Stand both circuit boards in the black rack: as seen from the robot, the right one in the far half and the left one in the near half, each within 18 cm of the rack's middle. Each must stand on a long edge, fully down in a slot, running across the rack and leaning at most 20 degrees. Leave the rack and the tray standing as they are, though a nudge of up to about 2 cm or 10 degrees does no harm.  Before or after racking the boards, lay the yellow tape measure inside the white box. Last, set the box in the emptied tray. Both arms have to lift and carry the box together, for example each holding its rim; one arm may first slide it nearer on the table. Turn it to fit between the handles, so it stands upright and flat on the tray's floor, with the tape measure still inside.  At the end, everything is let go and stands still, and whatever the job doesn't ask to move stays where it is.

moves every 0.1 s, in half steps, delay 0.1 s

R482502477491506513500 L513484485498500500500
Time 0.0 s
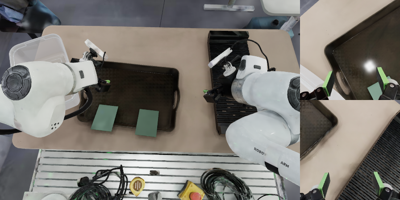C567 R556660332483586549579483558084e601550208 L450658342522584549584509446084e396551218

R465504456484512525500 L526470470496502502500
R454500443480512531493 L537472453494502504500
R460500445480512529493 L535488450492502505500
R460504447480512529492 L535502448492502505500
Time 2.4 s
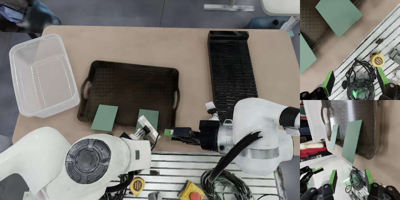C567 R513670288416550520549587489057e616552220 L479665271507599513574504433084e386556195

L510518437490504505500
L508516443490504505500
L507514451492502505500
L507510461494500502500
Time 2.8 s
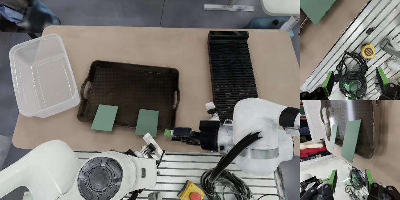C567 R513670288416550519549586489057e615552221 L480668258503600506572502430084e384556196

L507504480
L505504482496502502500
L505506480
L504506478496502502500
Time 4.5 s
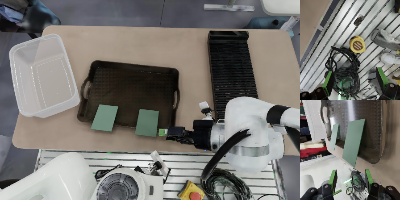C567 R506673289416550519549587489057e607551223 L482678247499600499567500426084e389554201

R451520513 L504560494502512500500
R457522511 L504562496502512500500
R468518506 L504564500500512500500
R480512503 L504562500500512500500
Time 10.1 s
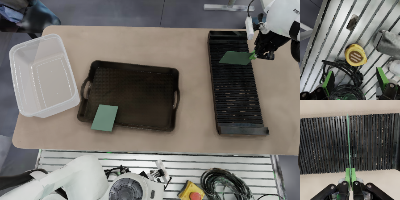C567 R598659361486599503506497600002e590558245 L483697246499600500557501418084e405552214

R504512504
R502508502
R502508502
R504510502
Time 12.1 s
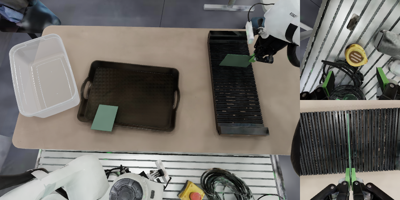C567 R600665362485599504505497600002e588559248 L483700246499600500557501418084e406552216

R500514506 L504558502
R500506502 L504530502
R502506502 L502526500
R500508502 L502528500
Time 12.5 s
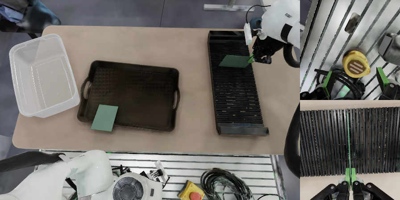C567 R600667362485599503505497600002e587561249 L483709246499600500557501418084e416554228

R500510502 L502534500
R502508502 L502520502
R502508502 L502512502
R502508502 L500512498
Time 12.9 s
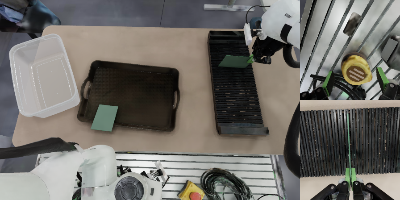C567 R600667362485599503505497600002e587561250 L483714246499600500557501418084e420556235

R502508502 L500518498
R502508502 L502518500
R502508502 L504516500
R502508502 L502516500
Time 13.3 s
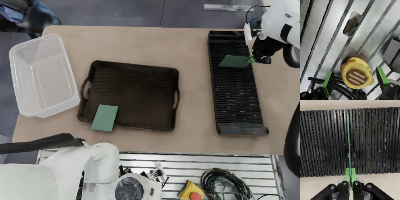C567 R600667362485599504505497600002e587561250 L483717246499600500557501418084e422557238

R502508502 L502512500
R502508502 L502506500
R502508502
R502508502 L502500498498500498460
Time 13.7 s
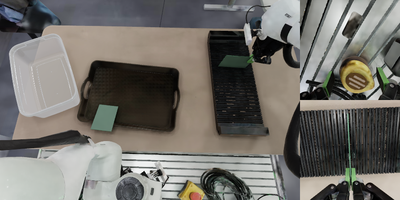C567 R600667362485599504505497600002e587561250 L483719246499600500557501418084e424558240

R502508502 L500500500498500500460
R502508502 L498500498498500500460
R502508502 L498500496500500500460
R502508502 L500500498500500500460
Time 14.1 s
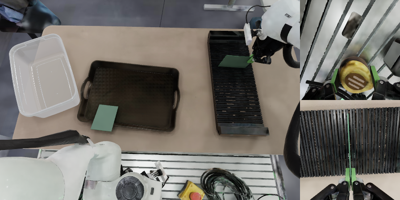C567 R600667362484599504505497600002e587561250 L483719246499600500557500418062e424558240

R502508502 L500500500500500500460
R502508502 L500500500500500500460
R502508502
R502508502
R502508502
R502508502
R502508502
R502508502
R502508502
R502508502
R502508502
R502508502
R502508504 L525496512
R502508506 L552492527
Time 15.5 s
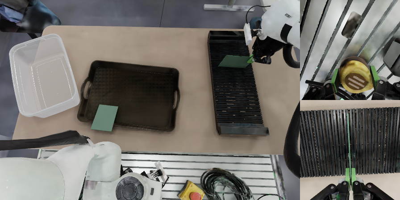C567 R600668362484599504505497600002e587561250 L483719246500600500558500418062e424558240

R503508508 L550468525
R503508510 L525450512
R503508512 L500430500
R503508512 L496426500
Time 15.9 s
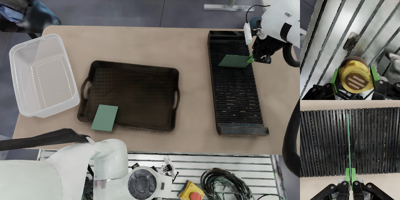C567 R600667363484599503505497600002e587561250 L491711250500600500558500418062e421557236

R501512510502500496498 L496430496
R499514508501500492498 L496430498
R494506502501500490498 L498436498
R494506502501500488498 L500446496
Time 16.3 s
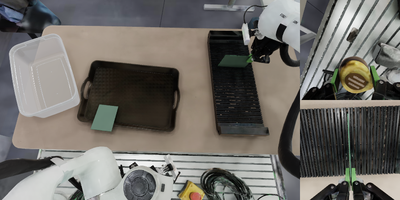C567 R600669364487599503504497600002e586562251 L491697249500600500558500418062e411552220

R496508500501500490498 L500458500
R498506500502502494498 L500478500
R498506500 L500480500
R498506500 L500480500
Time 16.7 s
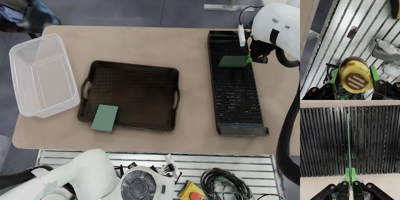C567 R600669364492600504504497600002e585562251 L490690249500600500558500418062e404552212

R500506500 L498474502
R500506500 L498478500
R500506500 L500484498
R500506500 L502484500
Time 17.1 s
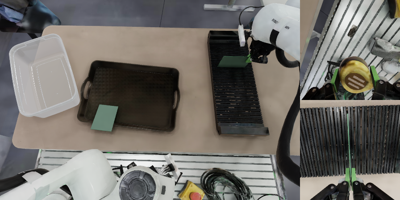C567 R600669364492600504504497600002e585562250 L490686249500600500558500418062e402552209

R500506502 L500482500
R500506502 L500482500
R500506502 L500490500
R500506502 L500496502
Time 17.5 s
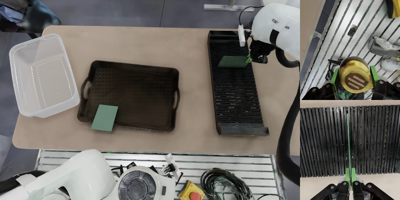C567 R600669364492600504504497600002e585562250 L490683249500600500557500418062e400552207

R500506502
R500506502
R500506502
R500506502
R498506502
R498506500
R500506502
R500506502
R500506500
R500506500
R500506502
R498504502500500498540 L483486517500494500490
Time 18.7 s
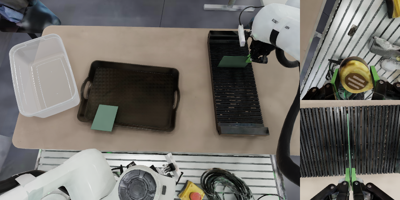C567 R600669364492600504504497600002e585562250 L490682249500600500558500418062e399552207

R500504502500500498540 L466472534500486500490
R500502502500500498536 L453462545500484500490
R500496502500500500527 L455464539500484500490
R502464500500500500525 L458466537500484498490
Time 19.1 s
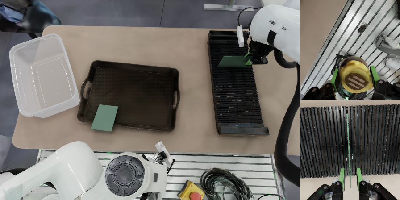C567 R600670364493600504504497600027e584562250 L484677256499600500565500424062e395553202

R504438496500500500517 L459466541500484498490
R503420490498502500513 L459466539500484500490
R501430484498504502506 L459466539500484500490
R490456467494510504506 L459466541500484500490
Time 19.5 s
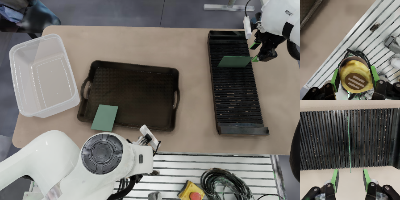C567 R600657363492600504505497600052e588559246 L475670265500600499574500433062e390555197

R478474445491518509500 L457464541500484500490
R471488432489520511500 L457466541500484502490
R473492434491520513500 L459466541502484500490
R473494434491520513500 L459468541500484500490
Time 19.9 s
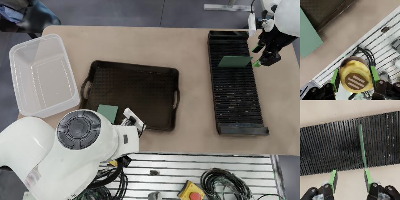C567 R595652353485599499518504598055e596555238 L467663274500600499582500442062e388557193

R473494434489520511500 L457468541500484500490
R471492434489520511500 L457470543500484502490
R472492436491520511500 L457472545502482500490
R472494436491520513500 L455476543500482500490
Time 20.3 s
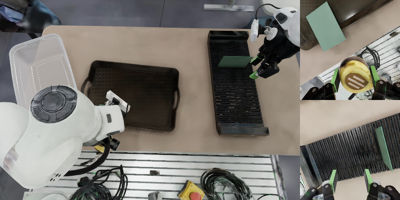C567 R589650339475597494532514594055e607552228 L458657283500600500588500453062e388558190

R473494434491522513500 L455478543500484500490
R472496436491522511500 L455478545500484502490
R472494436491520511500e536504443 L457480547500484500490
R468496440491520511500e529504448 L455484547500484500490
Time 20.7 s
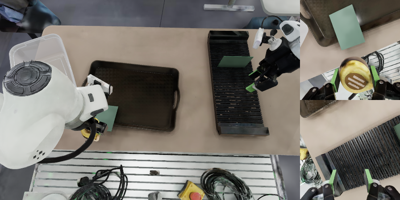C567 R583649325465593492544525586055e619552217 L448652292500600500594500465062e390557191

R466496442491522513500 L453488547500482500490
R456498443491522513500 L455490545500482502490
R454500445491522513500 L455490547500484500490
R449502451491522513500 L455492547500484500490
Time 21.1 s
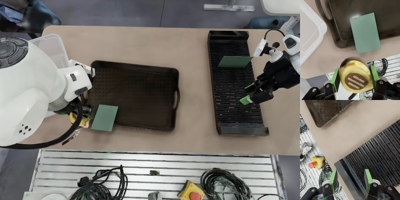C567 R575648313455589491555536576055e625554206 L439649302500600500597500477062e393556194

R445504458491522513500 L453496547500484500490
R441506462491520513500 L455498549500484502490
R440508468491520513500 L457498551500482500490
R434508476491520511500 L455500551500482500490
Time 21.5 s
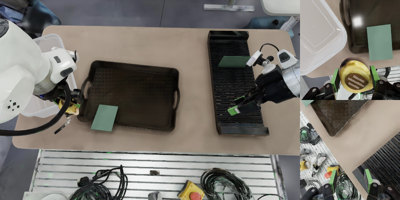C567 R563649304445583492562547563055e629555200 L429649312500600500599500490062e395554200

R433510481493518511500 L453502549500484500490
R429512485493516511500 L455502547500484502490
R431514489493516511500 L455500549500484500490
R431514493495516508500 L455500549500484500490
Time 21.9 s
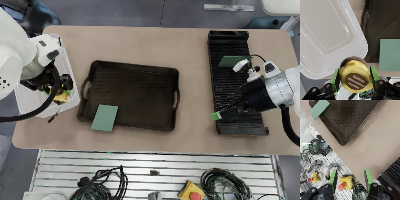C567 R549651300438578495565555552055e630556200 L419649322500600499600500503062e397552208

R430514497495516508500 L453500549500484500490
R429514495493516509500 L455500549500484502490
R429514495493514509500 L457500551502482500490
R429514495495514508500 L455500551502482500490
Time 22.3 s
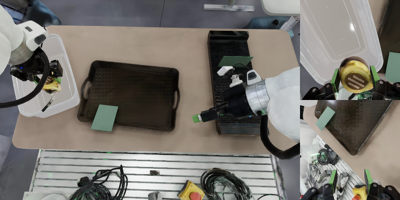C567 R535653299432574498567562541055e628554206 L409649333500600499599500515062e397551217

R429514495493516509500 L453500549500484500490
R431516495493516509500 L455500549500484502490
R429514495495516510500 L457500549500484502490
R430512497495516510500 L455500549500484500490
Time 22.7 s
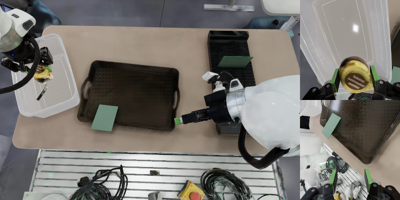C567 R520656297428569502566569530055e623553213 L399649343500600500596500528062e397551227

R430514497495516508500e446490534 L455500549500484500490
R430512499493514509500e438490528 L474500530500490500490
R428514499495514510500 L497498508
R430514497495516510500 L506496494
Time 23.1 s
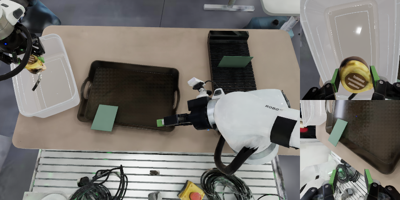C567 R506659296424564507564574518055e613551219 L392650351500600500593500536062e396552235

R432512497495516510500 L504498496
R432514497495514508500
R430512499495516508500
R428514497495516508500
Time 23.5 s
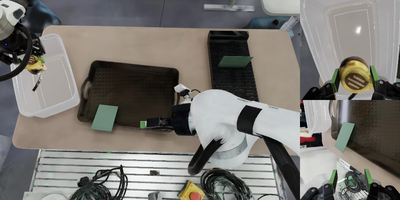C567 R492662294421559512560579507055e600551223 L392649350500600500593500536062e396552234

R427512495495516508500
R430514497495516508500
R430512497495514510500
R460508501496508506500
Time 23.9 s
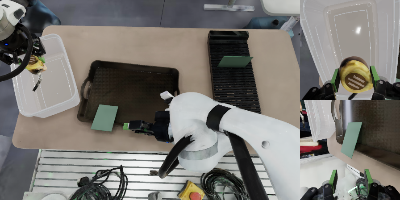C567 R477664293419555519555583496055e586552224 L392649350500600500593500536062e396552234

R466510502498508504500
R464510502496510506500
R454516499496508506500
R474514500
